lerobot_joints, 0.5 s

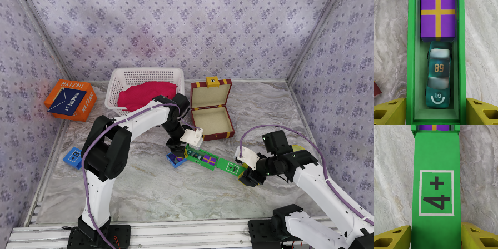R joints 13 55 34 -48 -22 -45, 184 -198 102, 24 44 -87, 88 -48 0, 43. L joints -37 120 94 -60 30 82, 289 -2 86, -24 -44 -87, -88 48 0, 49. Camera -122 35 848, 57 -4 -82, -4 -100 2
{"right_j1.pos": 13.3, "right_j2.pos": 55.3, "right_j3.pos": 34.5, "right_j4.pos": -47.9, "right_j5.pos": -22.3, "right_j6.pos": -45.1, "right_grip.pos": 46, "left_j1.pos": -37.0, "left_j2.pos": 119.8, "left_j3.pos": 93.7, "left_j4.pos": -59.8, "left_j5.pos": 30.1, "left_j6.pos": 82.2, "left_grip.pos": 53}

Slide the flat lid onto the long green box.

{"right_j1.pos": 13.3, "right_j2.pos": 55.4, "right_j3.pos": 34.3, "right_j4.pos": -47.9, "right_j5.pos": -22.3, "right_j6.pos": -45.1, "right_grip.pos": 34, "left_j1.pos": -37.1, "left_j2.pos": 119.7, "left_j3.pos": 94.6, "left_j4.pos": -60.5, "left_j5.pos": 30.0, "left_j6.pos": 82.0, "left_grip.pos": 40}
